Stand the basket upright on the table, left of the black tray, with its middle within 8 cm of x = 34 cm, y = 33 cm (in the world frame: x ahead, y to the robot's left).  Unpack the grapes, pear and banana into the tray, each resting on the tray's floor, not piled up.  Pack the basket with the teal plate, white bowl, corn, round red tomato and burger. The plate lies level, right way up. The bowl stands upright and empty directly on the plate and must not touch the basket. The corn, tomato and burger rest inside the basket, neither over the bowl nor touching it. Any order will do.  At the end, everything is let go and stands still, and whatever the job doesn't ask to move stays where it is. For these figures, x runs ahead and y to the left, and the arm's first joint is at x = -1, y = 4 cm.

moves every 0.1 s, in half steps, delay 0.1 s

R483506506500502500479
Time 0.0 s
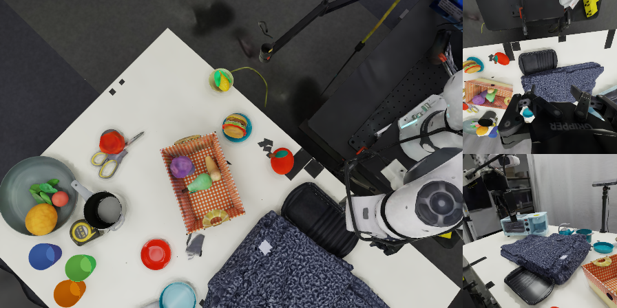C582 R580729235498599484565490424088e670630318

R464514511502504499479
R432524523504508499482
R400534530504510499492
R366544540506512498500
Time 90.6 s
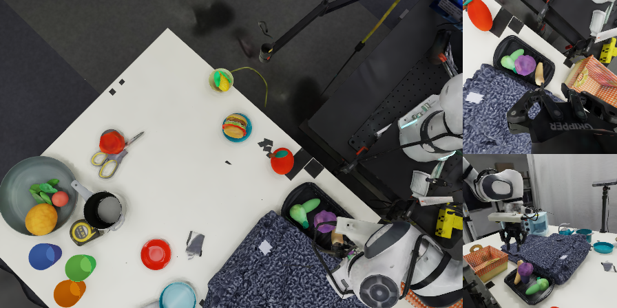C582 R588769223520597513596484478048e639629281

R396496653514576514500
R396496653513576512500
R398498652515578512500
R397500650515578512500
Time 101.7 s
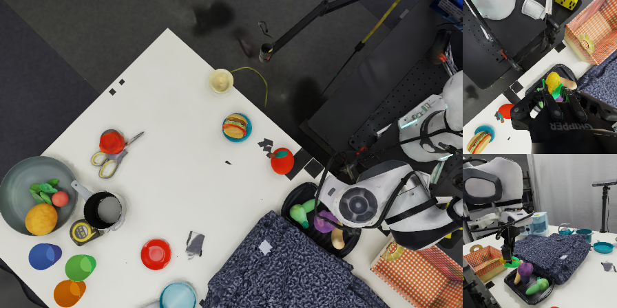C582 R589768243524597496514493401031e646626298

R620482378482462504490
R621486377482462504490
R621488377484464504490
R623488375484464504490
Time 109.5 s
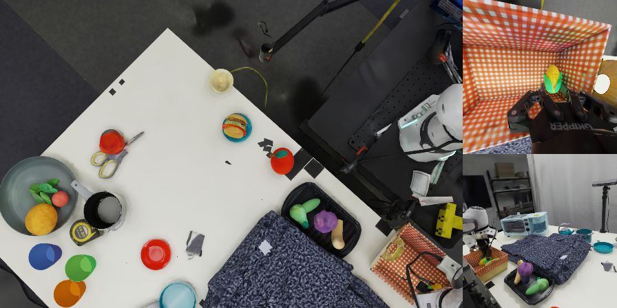C582 R657798179523596487574474438046e647643250

R485386523508510497500
R478400538508514499500
R467416555510516498500
R439436584513520500540
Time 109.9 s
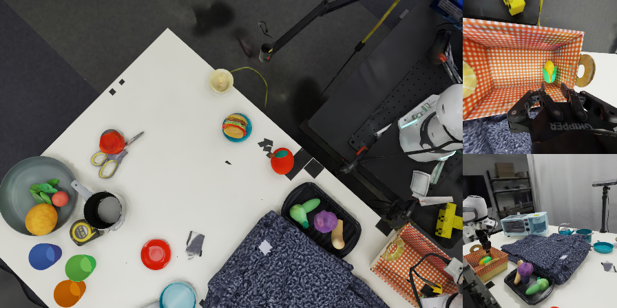C582 R653784179523596487573474436046e649635262

R414450603513524500540
R391462622513528500539
R379468631513530500530
R375474637513530500521
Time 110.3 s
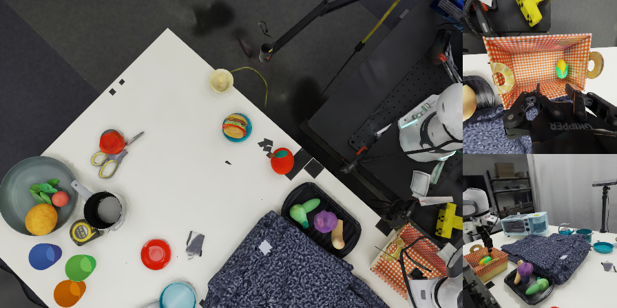C582 R639777192520597488565478427071e649630275

R377476636513530500513
R378478634513532500500
R381480630512532498500
R381480628510532498500
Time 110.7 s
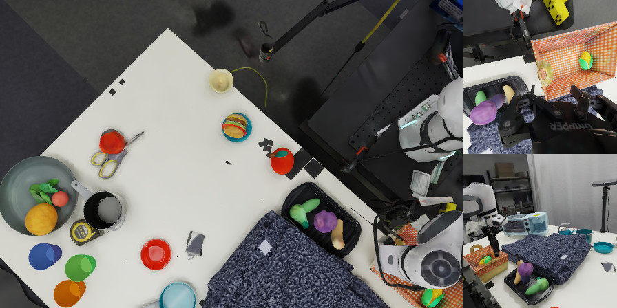C582 R618776212516598491554483418088e647627286

R380480627510532498500
R379482625511532500500
R379482625509532501500
R379484623509532501500
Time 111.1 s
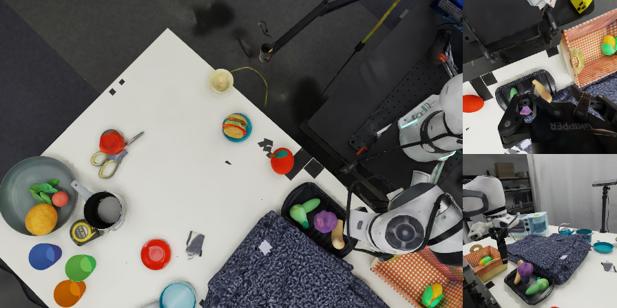C582 R601775228513599492543487411088e647627293

R377486623508532499500
R375488624508532499500
R368486622508530499500
R363490622508528499500
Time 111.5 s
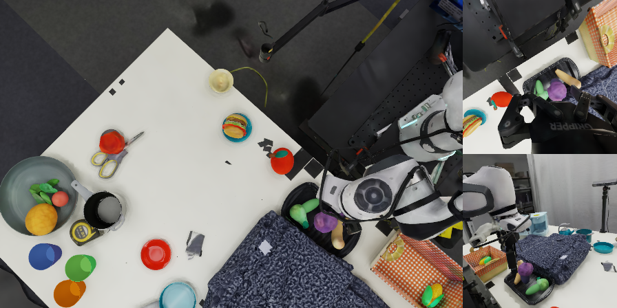C582 R580774248509599493526491404088e645627297

R360494623510528498500
R356500625512528498500
R354504625512528498500
R351506629512526498500
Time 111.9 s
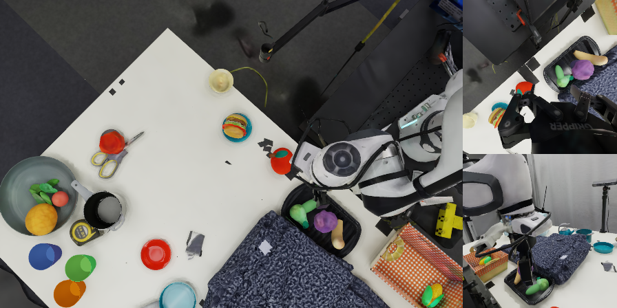C582 R564772264506600493513492401088e641627297

R351508629512526498500
R351508629510528498500
R352508626508528497500
R351510624508528497500
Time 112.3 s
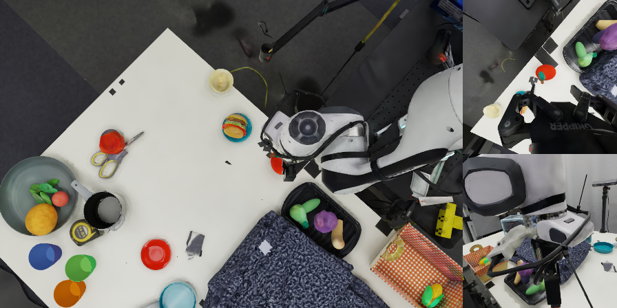C582 R542772284501600497497497400088e630630293

R351512624508528497500
R360514612506526498500
R369516603506524498500
R391518582503520497500
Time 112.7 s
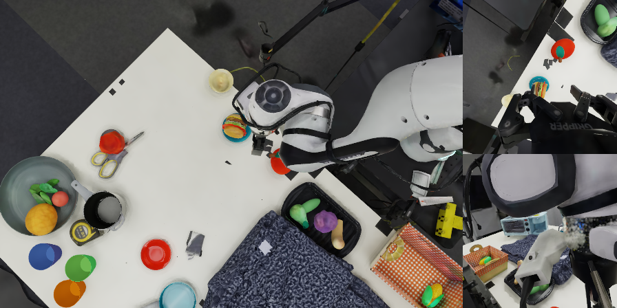C582 R523772302499600499483499401088e617635290

R411518566502516495500
R440516539501510496500
R461510521501504496500
R477506506
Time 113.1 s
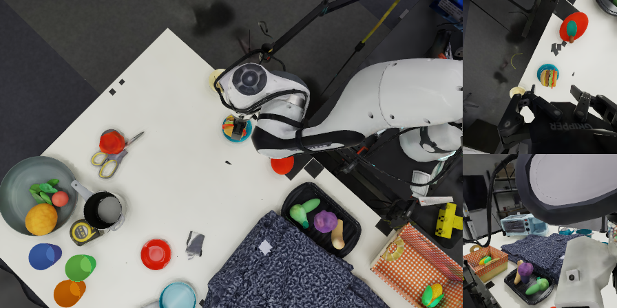C582 R512774312498600501475500403088e608641289

R485502499
R487500500
R489500500
R490502502
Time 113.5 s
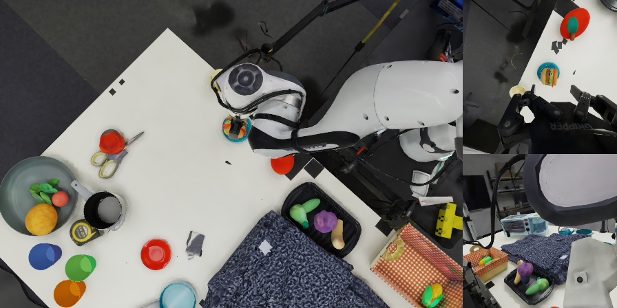C582 R511774312498600501475501403088e607642289

R492502503
R495502504
R493502505
R496502506
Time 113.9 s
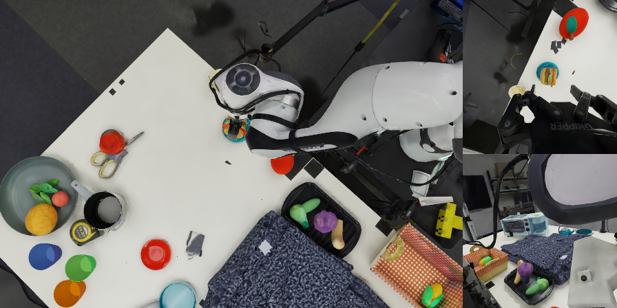C582 R510774311499600501475500403088e606642288

R496500506
R498500505
R498500505
R498500505
R498500505
R498500505
R498500505
R497500503
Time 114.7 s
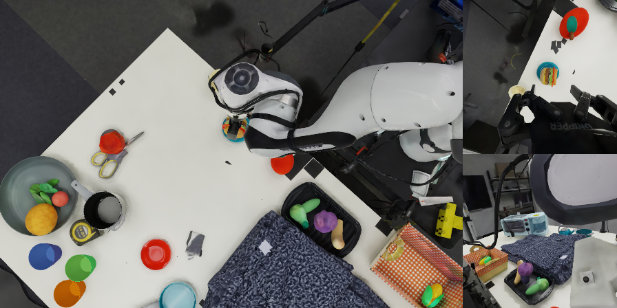C582 R510774312500600500475500403088e606643288

hold
hold
hold
hold
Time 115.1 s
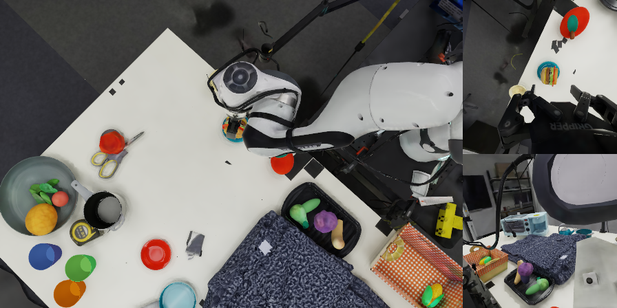C582 R509774312500600500475500403088e605643288

hold
R496518499500504500500
R491538499500508500500
R489562500500508500500
R487582500502506499500
R485590501
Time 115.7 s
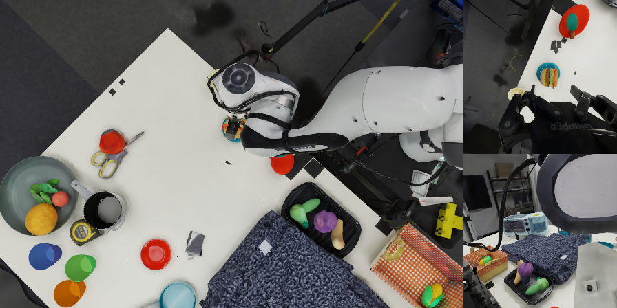C582 R510779312501600499472500404088e602645287

R484592504
R484576504
R484560504500500506500
R484544504500500506500
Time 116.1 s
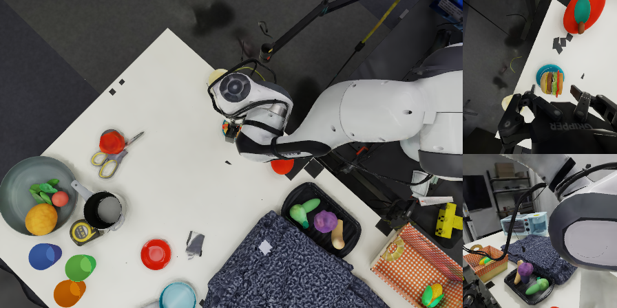C582 R510791312503600500471501404088e596652285

R485536501500500506500
R487532500500500506500
R487532498500500506500
R493522498500500506500
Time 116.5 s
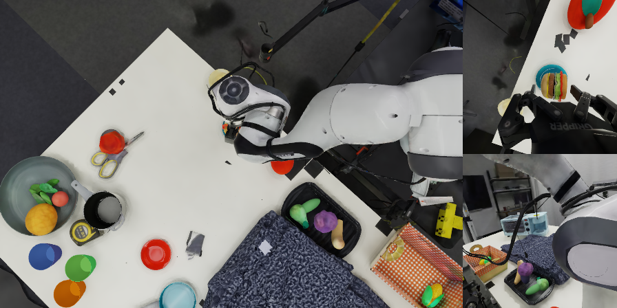C582 R509796312503600500471501404088e593655285

R499512498500500506500
R499504498500500506500
R497500499500500506500
R497500499500500506460
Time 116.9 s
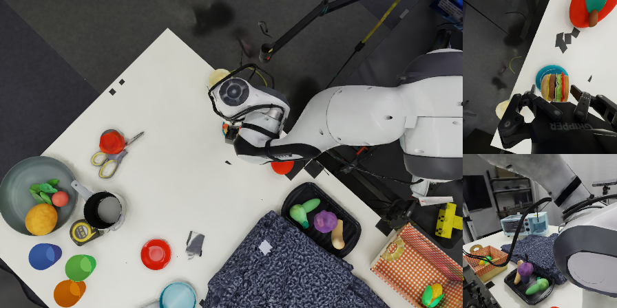C582 R510798312503600501471502404088e592656285

R497500499500500506460
R497500499500500506460
R499500498500500506460
R501500497499500504460
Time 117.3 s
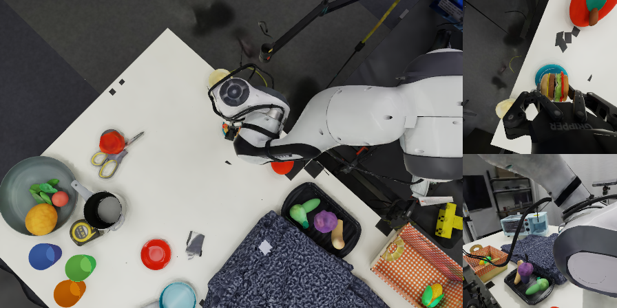C582 R509798312502600501471501404063e592656285

R506502498499500503460
R508502497499500503460
R508502497499500503460
R509502497
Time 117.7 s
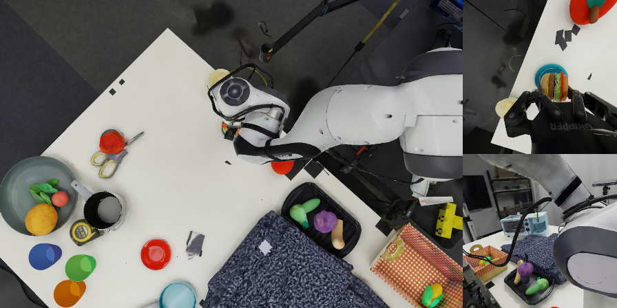C582 R508798313501600501471501404060e592656285

R509502497
R509502497
R509502497
R509502497
R509502497
R509502497
R509502497
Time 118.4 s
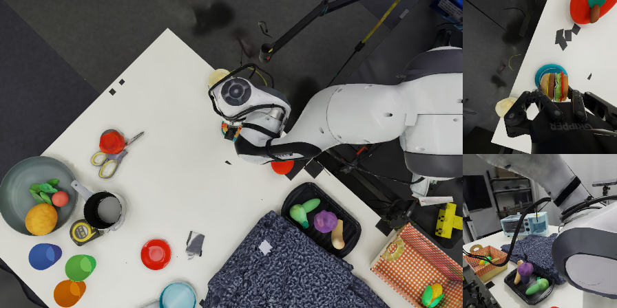C582 R508798313500600501471501404060e592656286

R509502497
R509502497
R508502497
R506502498
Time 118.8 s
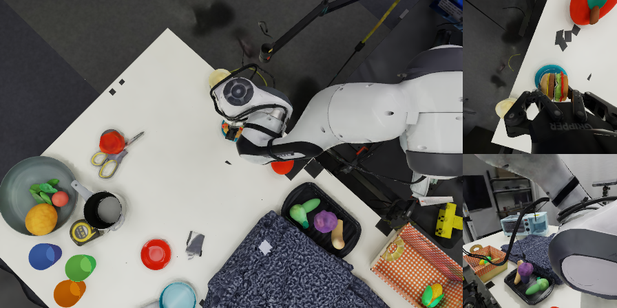C582 R509798312500600500471500404060e593655286

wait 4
R503480501
R501460502
R502428499500498500490
R500398500500494500490
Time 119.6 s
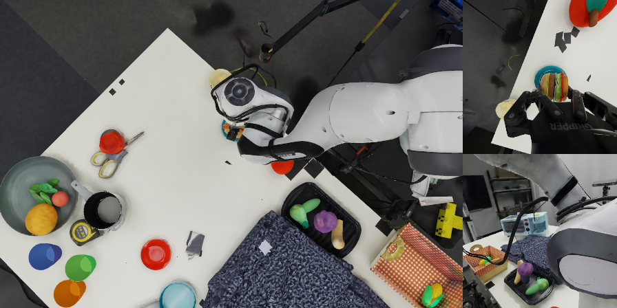C582 R510797312500600500471500404060e594654286

R515380484502488499490
R533372469502484499490
R567384438501480497490
R594396413503480497490
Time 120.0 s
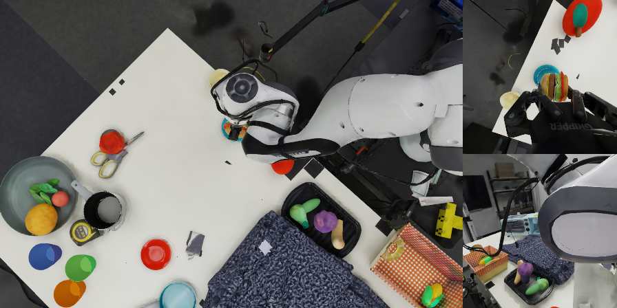C582 R511785309499600499478499403060e601647287

R617412394504478499490
R629422385502478499490
R632432382501478502490
R627438388501478504490
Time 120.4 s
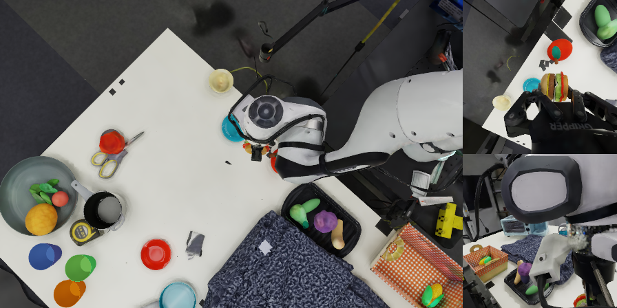C582 R527776292502600500491500400060e616636287

R624442389500478506490
R619446389500478506490
R618448385498478507490
R615450384499478509490
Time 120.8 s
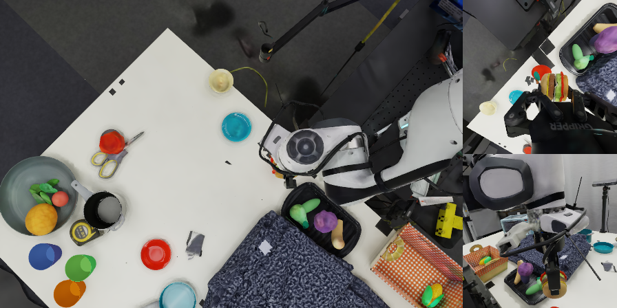C582 R547771274504600501506501400060e632629292

R613452384499478509490
R613454384499480509490
R613456384498480507490
R614458386498480507490
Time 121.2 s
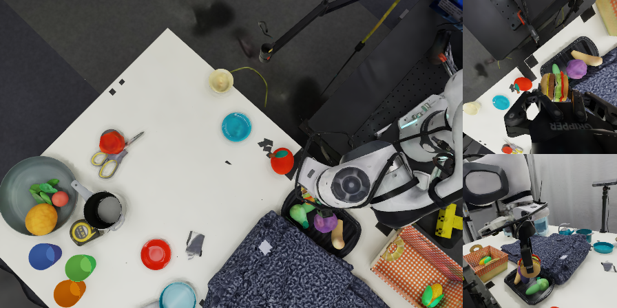C582 R566767256503600501520500402060e644627298

R615462388500478506490
R615464388499478504490
R617466388501480504490
R619468387501480502490
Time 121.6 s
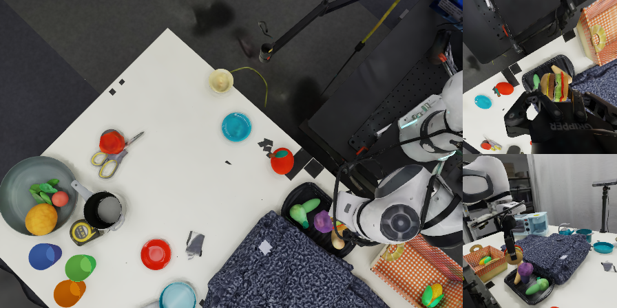C582 R583765240501600500532500405060e651626301

R622472384500480500490
R623476381500480500490
R625478380500482500490
R624480378500482500490
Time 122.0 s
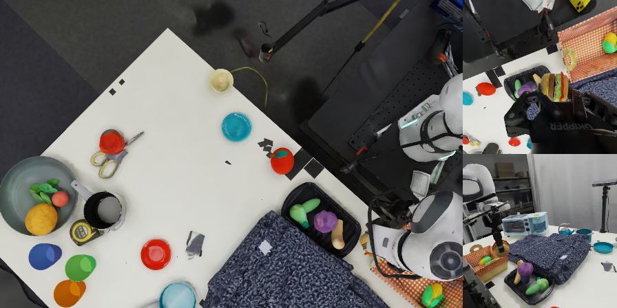C582 R605764222500600501547501412060e655626301

R622484373499482498490
R622488366499482498490
R622496362501482497490
R624504359501480497490
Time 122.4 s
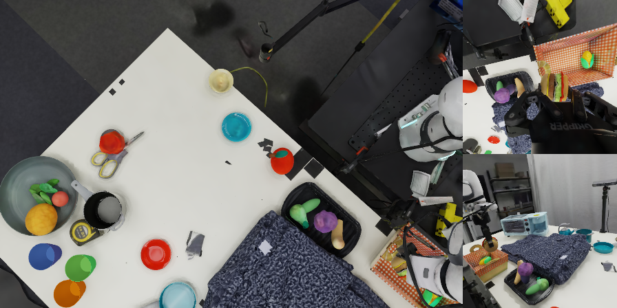C582 R623763209499600500557500418060e656626298

R614516367501482497490
R601526374501486497490
R571536396501490497490
R545544413499494498490
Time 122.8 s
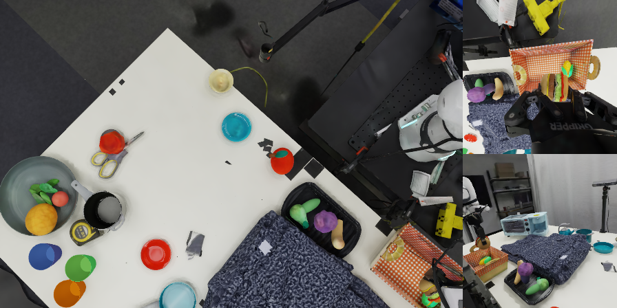C582 R643765194500600501568500427060e654627286

R519534434
R503518450
R495502457
R493492462498504505490
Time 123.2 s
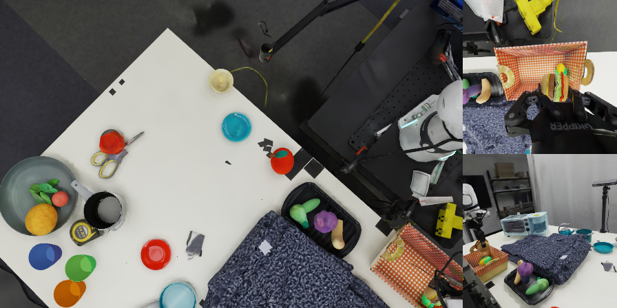C582 R648771189502600502571500429060e652629277

R491488463498504505490
R491488465498504505490
R494490466497504503490
R493490469497504503490
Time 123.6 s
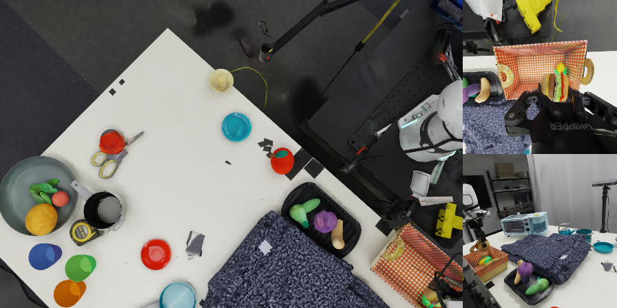C582 R648771188502600501571500430060e652629276

R493490469497504503490
R493490469497504503490
R493490469497504503490
R493490469497504503490
R494492472
R495496481
R497500491
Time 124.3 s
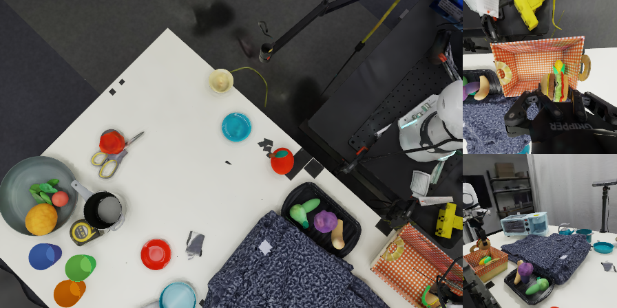C582 R648770185501600500570499429060e651629276

R497502497
hold
hold
R499498504
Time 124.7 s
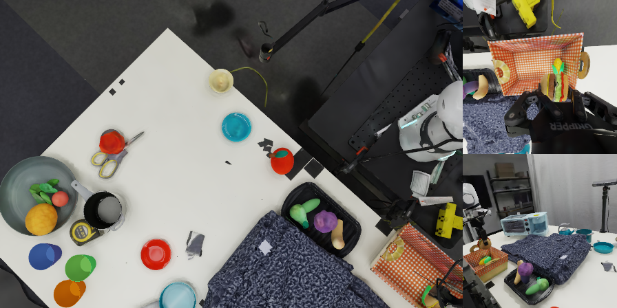C582 R647770184500600500570500428060e651630274

R499498504
R499498504
R499498504
R499498504
R499498504
R499498504
R499520503
R499542503
R498568501
R501590497
R502602495
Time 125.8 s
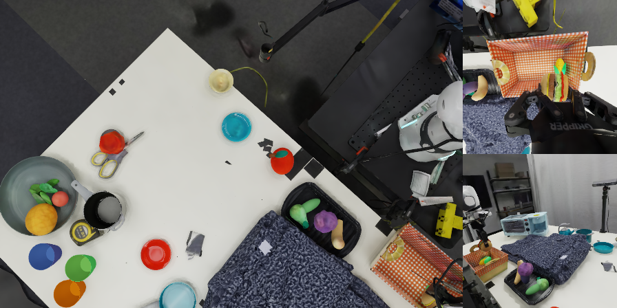C582 R647775184500600501570501429060e650631271

R503606497
R504590494
R504574492
R504554488
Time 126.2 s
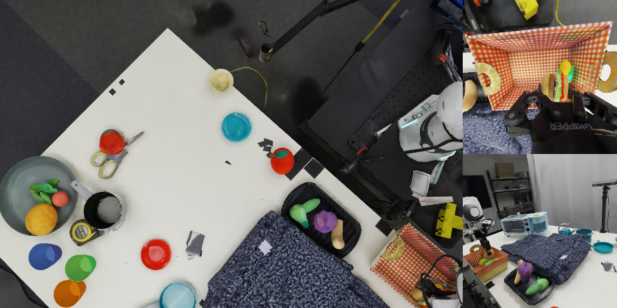C582 R647789185500600502570501429060e647636260

R503542486
R503538486
R502536489
R504526492
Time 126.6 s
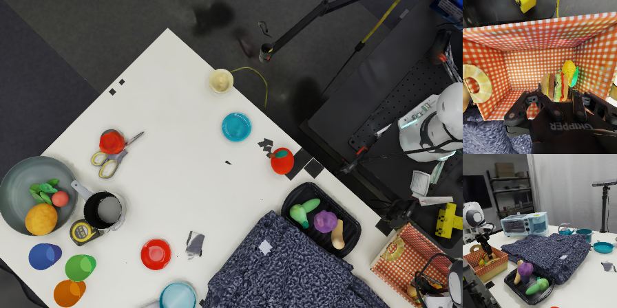C582 R647794185500600502570501429060e645639255

R502516495
R502506495496502499514
R502502493496502499513
R504500492496502499513
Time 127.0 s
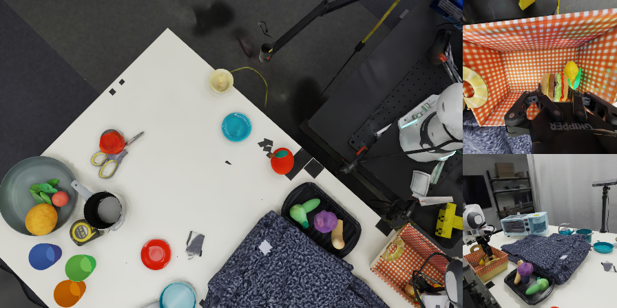C582 R647797186500600502570502429060e645641253

R504500492496502499507
R502500493
R502502495
R502502495
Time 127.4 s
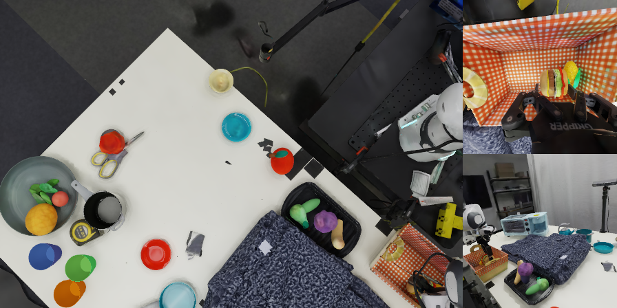C582 R647797185500600502570502428072e645641253

R502502495
R502502495
R502502495
R503502497
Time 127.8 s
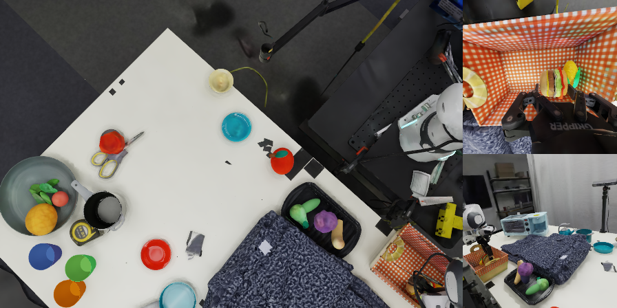C582 R647797185500600501569501428072e645641253

hold
R503502503
R501502504
R499500504
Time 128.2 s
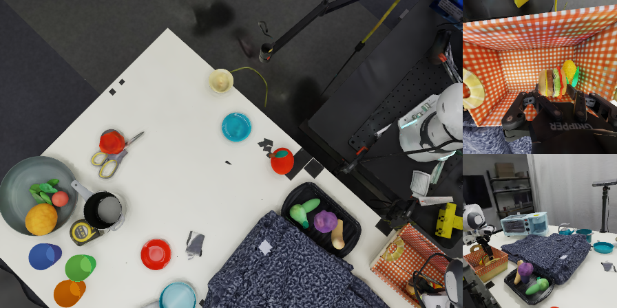C582 R647797184500600500569500428072e645641253

hold
R499500504
R499500504
R499500504
R499500504
R499500504
R499500504
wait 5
R500476500
R500454500
R500422500
R501396504
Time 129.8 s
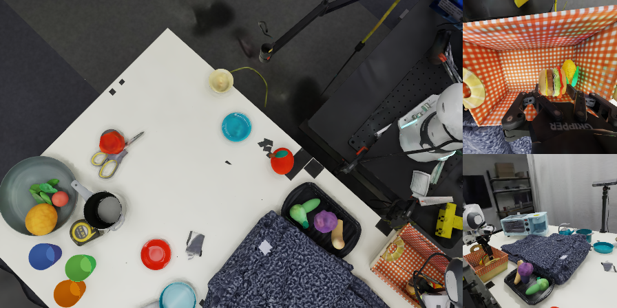C582 R647796184500600499569499428072e646640254

R502386512504502499500
R500384519504504499500
R478404538503508497500
R458424554503510497500
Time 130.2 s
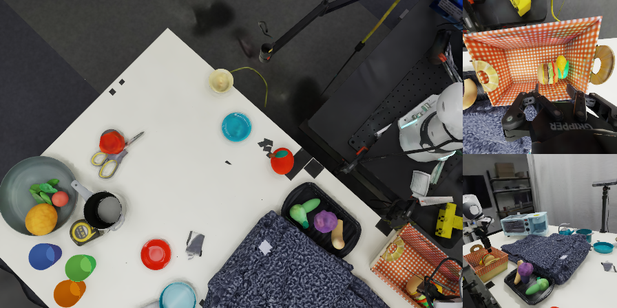C582 R647784182499600498568499426072e648635262

R422446579501514497516
R396460595501518496516
R373470612501520496513
R359474617499522496500
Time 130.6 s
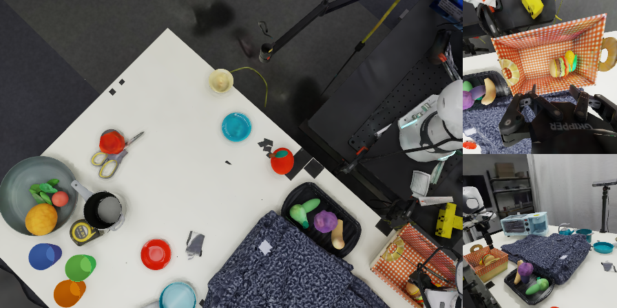C582 R634776190499600497561499420086e649630275

R358478618496524495500
R361482616492524496500
R366484617492524496500
R368488618490524497500
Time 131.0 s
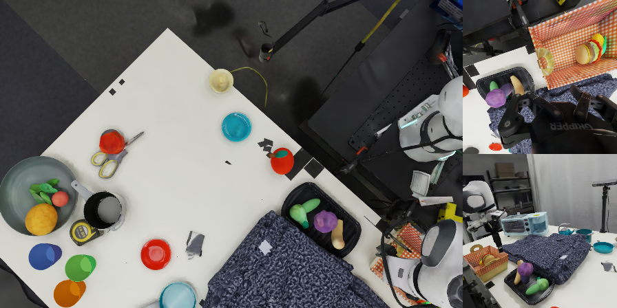C582 R611774207499600497549498413088e647628284

R374490622490524497500
R377492623490524495500
R383492630490524495500
R384494631490524497500
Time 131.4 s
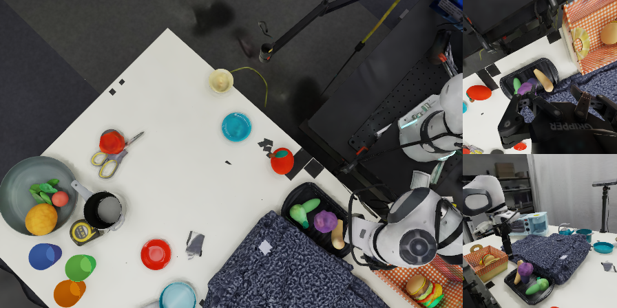C582 R591774226499600494536495407088e645627291

R390496636490524497500
R395498638490524497500
R400500641490524497500
R401502644490524497500
